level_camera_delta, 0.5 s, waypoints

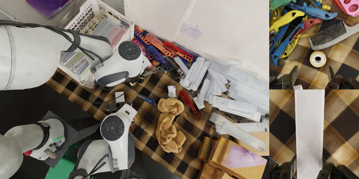R -70 724 -55, -1 100 -2, 99 1 13, 49. L -22 698 167, -1 100 -4, 99 0 -15, 65. Camera 755, 0 99 17, 100 0 0

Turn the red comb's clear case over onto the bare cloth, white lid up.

R507495505502502500461 L510500509504500499501
